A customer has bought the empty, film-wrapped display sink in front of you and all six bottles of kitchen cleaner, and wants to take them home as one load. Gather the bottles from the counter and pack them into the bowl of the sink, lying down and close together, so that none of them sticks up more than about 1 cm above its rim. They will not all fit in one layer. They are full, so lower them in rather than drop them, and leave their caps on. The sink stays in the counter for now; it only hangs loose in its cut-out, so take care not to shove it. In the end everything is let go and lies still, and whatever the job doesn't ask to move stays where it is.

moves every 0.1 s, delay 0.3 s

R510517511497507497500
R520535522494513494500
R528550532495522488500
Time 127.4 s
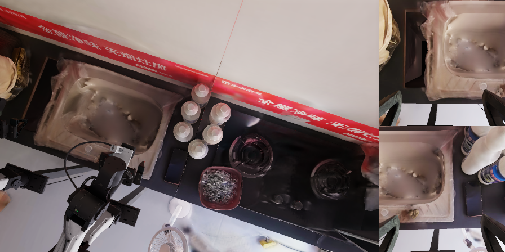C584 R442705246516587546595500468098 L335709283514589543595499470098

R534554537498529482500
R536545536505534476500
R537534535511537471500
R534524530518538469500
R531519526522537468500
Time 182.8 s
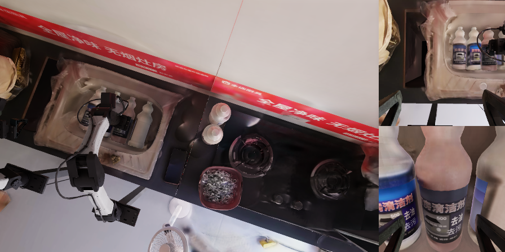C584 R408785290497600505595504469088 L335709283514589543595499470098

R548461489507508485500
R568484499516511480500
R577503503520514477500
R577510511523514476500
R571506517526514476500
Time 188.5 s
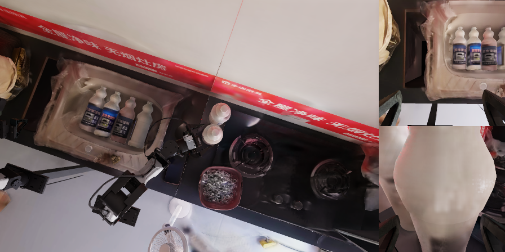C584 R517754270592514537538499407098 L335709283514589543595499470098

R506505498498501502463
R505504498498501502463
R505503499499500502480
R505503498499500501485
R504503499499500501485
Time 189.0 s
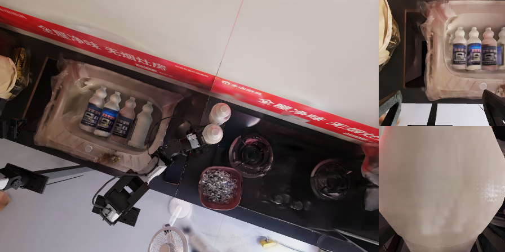C584 R520755270592515537537498407079 L335709283514589543595499470098

R504503499499501501485
R502459498505501495490
R501416497512502489490
R499378493515503486490
R498342490521505481490
R492343492520507483490
R487359496516508487490
R477394502508506495490
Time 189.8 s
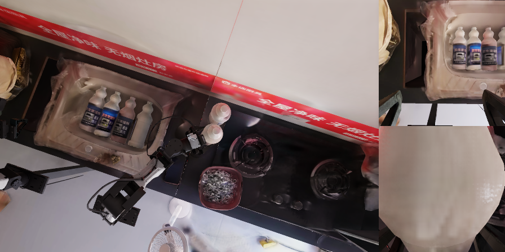C584 R518748268591520536538496407076 L335709283514589543595499470098

R471428507501503503490
R466451512496499508490
R464458515494496509490
R459456517494493509490
R455449519495491508490
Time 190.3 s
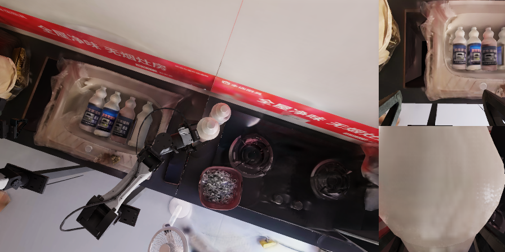C584 R509725274590525535538492408076 L335709283514589543595499470098

R452458522493489510490
R450471524491488513490
R443477519489487515490
R439484515487486517490
R432492508485485519490
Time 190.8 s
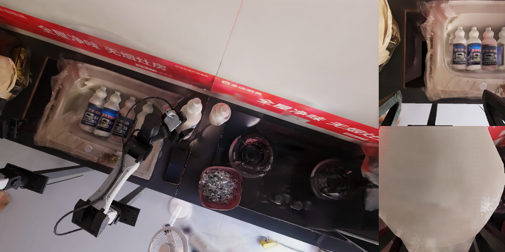C584 R491731283575554538555479419076 L335709283514589543595499470098

R427495503484485521490
R424495496484486522490
R423495492484487522490
R423496485483488523490
R422499481481489524490
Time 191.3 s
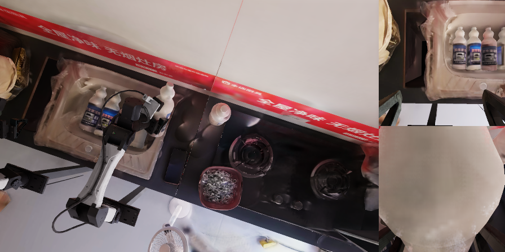C584 R462735289546581535579480442076 L335709283514589543595499470098

R425506477480491523490
R428513474479492523490
R447523477483495518490
R465529483487499513490
R489525490494502506490
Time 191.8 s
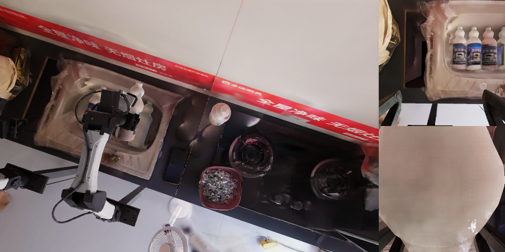C584 R430742287513598517593494465076 L335709283514589543595499470098

R505521493498504500490
R509507497501504498490
R509496500502504498490
R508488500502503498490
R508487498501503498490
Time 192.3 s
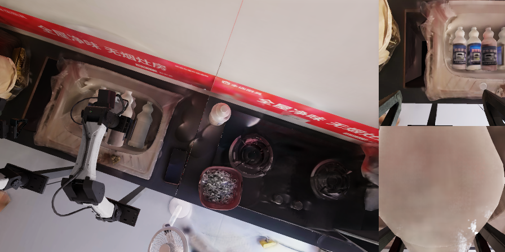C584 R418758282499600501596501470076 L335709283514589543595499470098

R508487496501503498490
R507487495500503499490
R507487495500503499490
R507487494500503499490
R507487494500503499490
R507487494500503499490
R506488494500503499490
R506487494500503499490
R505488495500503499490
R504488496
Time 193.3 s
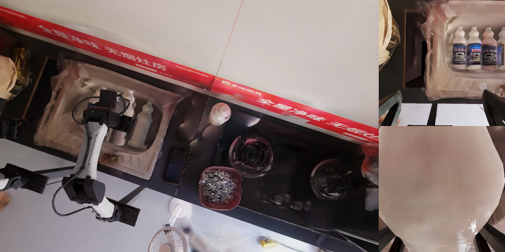C584 R419758284499600504595502470076 L335709283514589543595499470098

R504488496
R504487496
R498499495498502501490
R493511495495503503490
R492526494492503504490
R493539492490503505490
R496545493490502505490
R499544496492501504490
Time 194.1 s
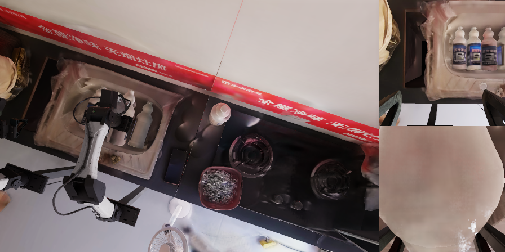C584 R419761284499600501595501468076 L335709283514589543595499470098

R501532503495501503490
R501521507498501502490
R501513506498501502490
R501508504
R501500502
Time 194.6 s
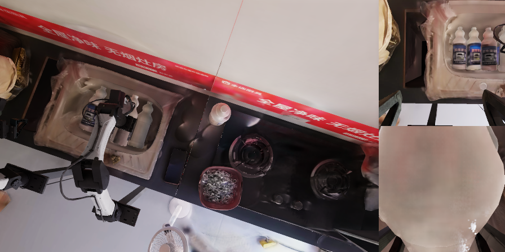C584 R418781284495599491595502468076 L335709283514589543595499470098

R501494500
R501491498
R501490498
R501490498
R501490498
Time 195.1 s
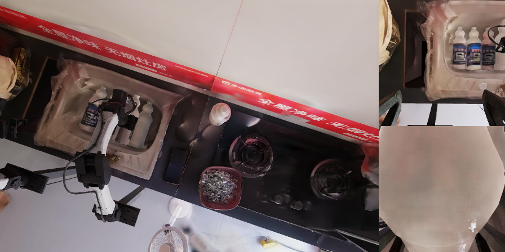C584 R418785286494599491594502467076 L335709283514589543595499470098

R501490498
R501490498
R501491497
R500493496
R499495495
R499495495
R499496496
R499496497
R499496497
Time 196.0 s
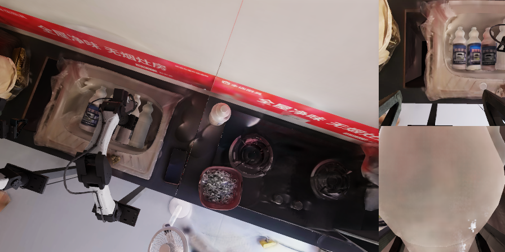C584 R418784286494599491594503467076 L335709283514589543595499470098

R498503491496499501490
R497509485494498500490
R497513484493498500490
R498517482492497499490
R499520482492497499490
R500520482492497498490
R500517484493498499516
R500516484493498499516
R499515484493498499513
